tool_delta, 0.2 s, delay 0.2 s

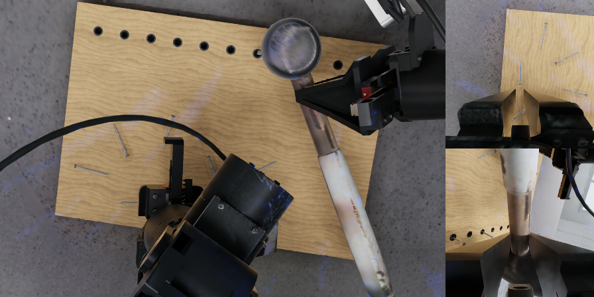R 55 588 -33, -87 49 -9, -47 -87 -16, 20. L -97 649 -157, -31 95 1, 5 1 100, 9. Camera 708, -4 99 -14, 100 5 0

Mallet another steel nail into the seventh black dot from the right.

R500501500500500500480 L513499511500501500499
